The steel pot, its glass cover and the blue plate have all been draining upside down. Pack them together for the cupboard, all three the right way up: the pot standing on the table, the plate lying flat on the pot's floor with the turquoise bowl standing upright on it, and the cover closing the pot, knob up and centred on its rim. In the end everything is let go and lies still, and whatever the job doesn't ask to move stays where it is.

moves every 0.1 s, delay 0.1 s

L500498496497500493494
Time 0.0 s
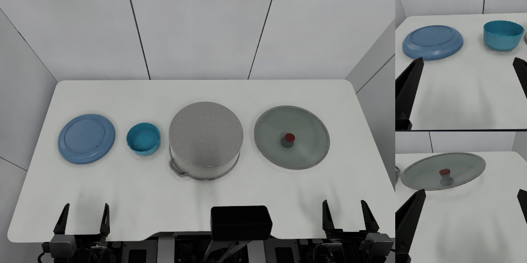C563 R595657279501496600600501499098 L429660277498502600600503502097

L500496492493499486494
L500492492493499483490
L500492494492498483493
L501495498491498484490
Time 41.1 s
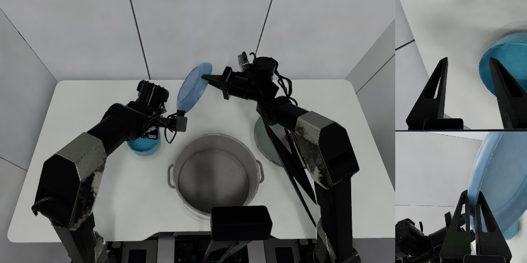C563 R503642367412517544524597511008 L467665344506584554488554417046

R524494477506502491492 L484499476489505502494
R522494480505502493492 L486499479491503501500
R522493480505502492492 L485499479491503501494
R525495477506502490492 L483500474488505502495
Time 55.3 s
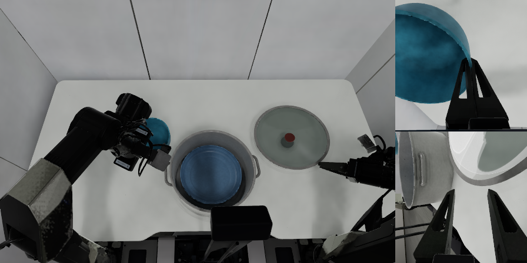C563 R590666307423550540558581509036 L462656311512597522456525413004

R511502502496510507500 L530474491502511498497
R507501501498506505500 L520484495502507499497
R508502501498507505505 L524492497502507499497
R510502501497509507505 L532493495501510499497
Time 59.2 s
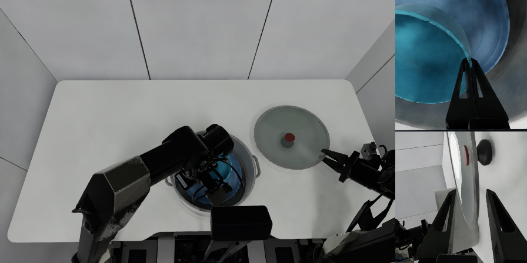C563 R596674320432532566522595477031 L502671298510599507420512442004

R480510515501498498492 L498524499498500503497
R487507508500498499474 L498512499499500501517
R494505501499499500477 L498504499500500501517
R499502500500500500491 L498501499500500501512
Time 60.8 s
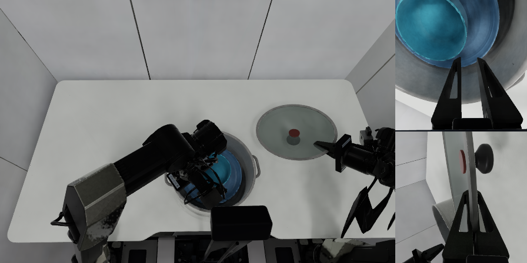C563 R588663324447557563534582454006 L498657295518597513421522443019

R490464505495504487495
R490464506495505488495
R489464507495505488495
R489465508495505488495
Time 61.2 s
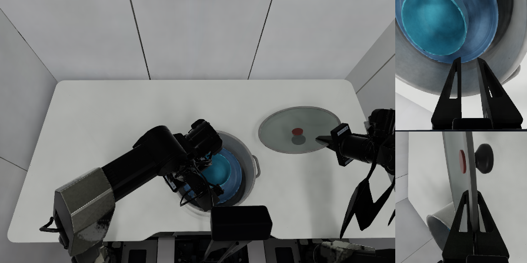C563 R586655323466575556543566438006 L497655295520597514421524443019

R489467508494505489495
R489468508494505489495
R489468508494505488495
R489468509494506489495
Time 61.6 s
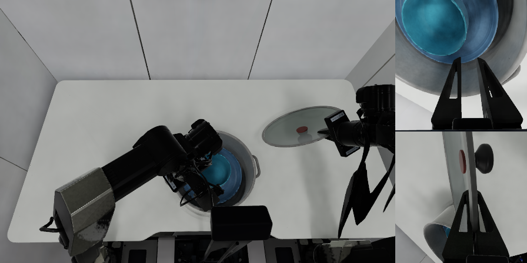C563 R584646324486588545547546424006 L498655295520597514421525444019

R492477509501482484495
R495487508506457479495
R499492504507453478495
R500493502506453478495
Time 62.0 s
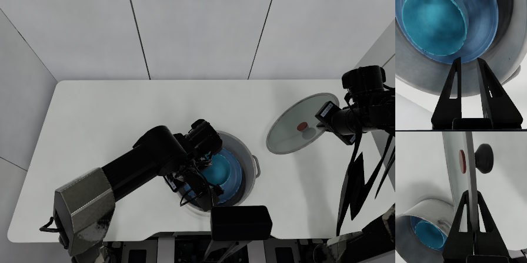C563 R581641325494591540582528449006 L498655295520597514421525444019

R499492503507453478495
R499492503507453478495
R500492503507453479495
R500492503507453478495
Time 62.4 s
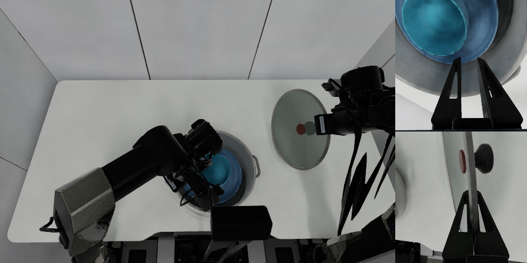C563 R581641325494591540599502512006 L498655295520597514421525444019

R500493503507454478495 L501495502497493496500
R500493503506453478495 L502489503494487492500
R498490502511470485495 L502485506493484491508
R495487501517488493495 L501485507493484491508
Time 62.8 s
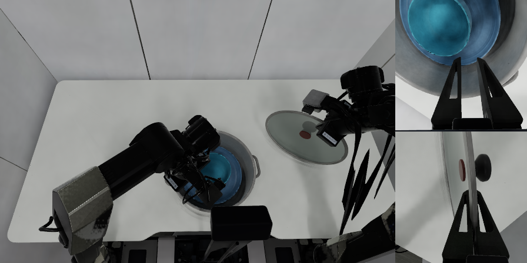C563 R581641325493591541558470576006 L499653295526596511430526434021

R493484498521490495495 L501486507493484491508
R492483496520490495495 L501487507493484491500
R494483497520491495495 L501486506493484491506
R493483499520490495495 L501485507493484491500
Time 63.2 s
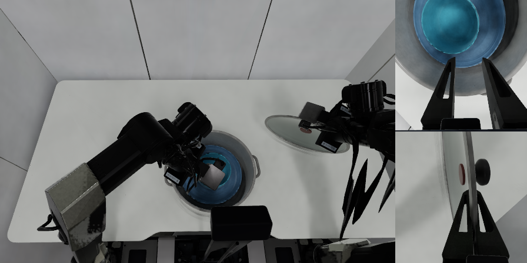C563 R579639325492581558542450576006 L500648297536593507450526417031

R493482498521491495495 L501485507494484491506
R493481498521491495495 L500485506494484491500
R493481498521490496495 L501484506494485490506
R493480499521490496495 L501483506494485490500
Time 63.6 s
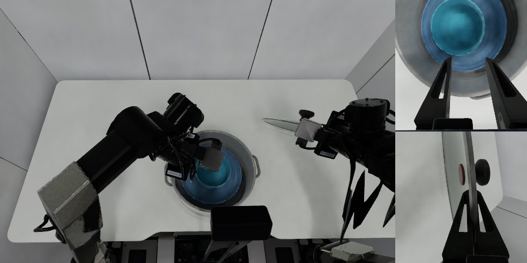C563 R576637324488567573525431568006 L501643299546589506473521406038

R493479498522491496495 L501483506494484490506
R492478498522491497495 L501483506494484490500
R491478497521490497495 L500483506494484490506
R489478496521490497495 L500484505493484491500
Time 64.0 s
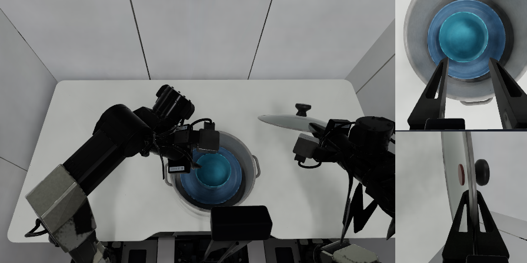C563 R573635323481551584510416553006 L502637301556582509498513401046

R482480492521489499495 L500484505493485491506
R476481489520488500495 L500484505494485490500
R470484485518488502495 L500486505495485491506
R467485483516488503495 L499486503495487492505
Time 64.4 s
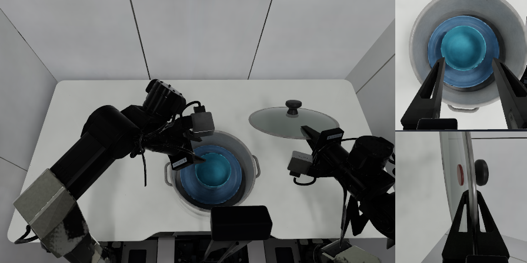C563 R565634320469535588499407536006 L503632304564576515521501402053

R474485486513491503495 L499489502496491494500
R474485486512492504495 L499490503497491494500
R471485484512491504495 L500491503496490494500
R466486481512489505495 L499490503496490494500
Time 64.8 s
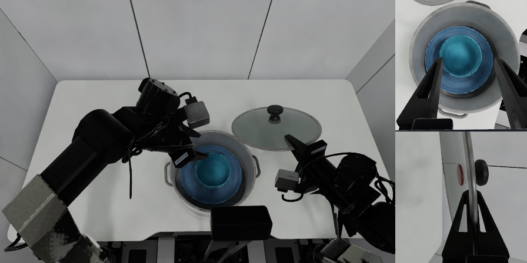C563 R556635315459527587495404527006 L503629305568571519533493406056

R478485488509493505495 L499492502498494496500
R478487489508494505495 L499492502498493496508
R472488486510493505495 L499491503496490495508
R467488483510490506495 L499491503496491495500
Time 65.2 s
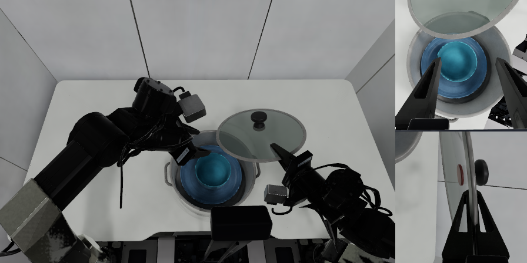C563 R545636308448519583493402518006 L503626306571567523544484412062

R476488488507492505495 L499493502498494496500
R483488491507495505495 L499494502498494497500
R484485492507496506495 L499494502498494497500
R483485491507495506495 L500494501499495497500
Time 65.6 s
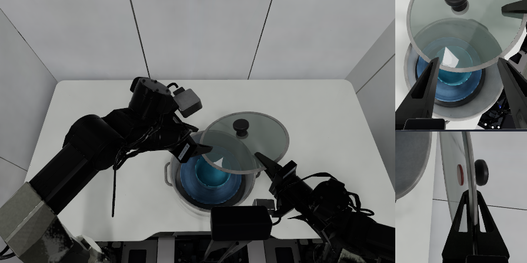C563 R535638303439514578491401512006 L503623307572564527551477417064

R486486493506496506495 L499495501499496498500
R490485495505498506495 L499496500499496498500
R493485497505499506495 L499496501499497498500
R494483497505499506495 L499496500499498499500
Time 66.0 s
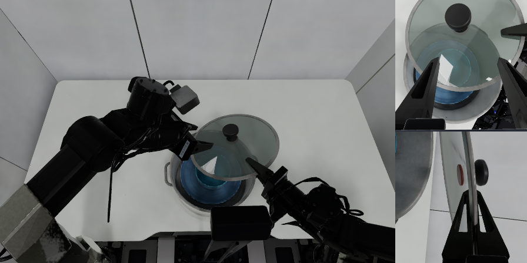C563 R530639300434512575491401508006 L503622308572563530555474421064

R494484497505499506495 L499496500499497499500
R493484497504498506495 L500496500499497499500
R493484497504498506495 L500497500499497499500
R496483498504499506495 L500497500
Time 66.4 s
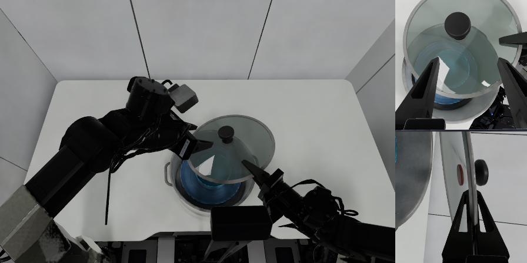C563 R527639299433511573491401506006 L503622308572562531557472423064

R498482499504500506495 L500497500
R500482500503500506495 L500497500
R500482500503500507495 L499497500
R501482501503501507495
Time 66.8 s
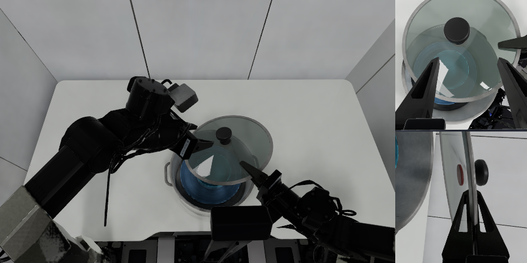C563 R526639298432510572491401506006 L503621308572562531558472423064

R501482500503501506495
R500486500503500505495
R501490500502500503495
R501494500
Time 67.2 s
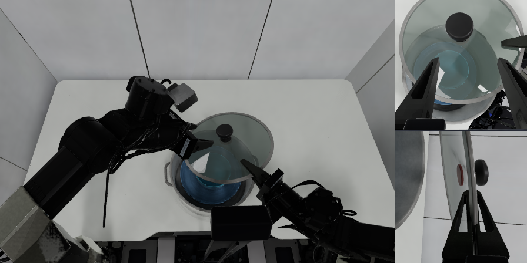C563 R526636298432506573496400503006 L503621308572562532558472423064

hold
hold
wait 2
L511508506499500500500
L521515513498500500500
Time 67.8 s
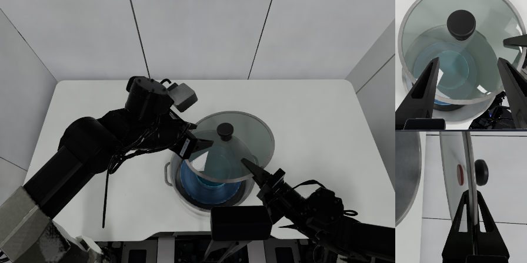C563 R527635298432505573496400503006 L503620308572561532558471424064

L526521516497501501500
L524523516496501502500
L520517513497500501500
L517513509
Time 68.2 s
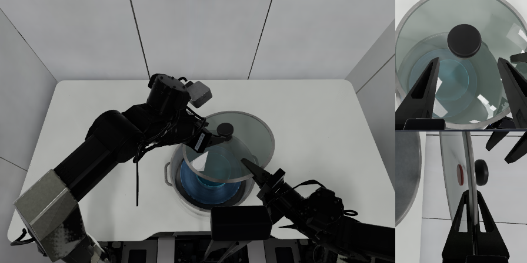C563 R527635298432505573496400503006 L511626313572563530558469425064

L514511507
L511510506
L509510505498501501500
L508509504498500501490
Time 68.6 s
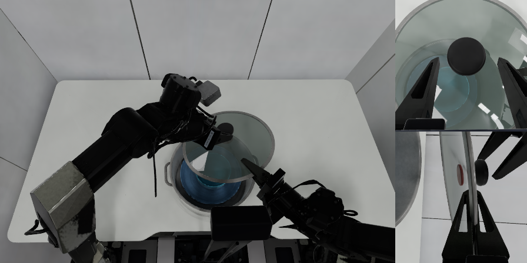C563 R527635298432505573496400503006 L516629316572563529558469425064

L508509503499500500490
L508508502500501500494
L507509502
L506508502
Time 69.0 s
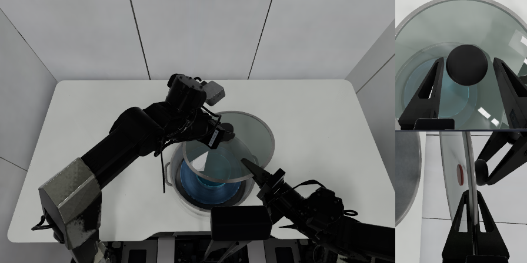C563 R527635298432505573496400503006 L518631317573562529558468425054

L503507501499500501460
L502505501499500501460
L502504499499501500460
L502504499499501500460
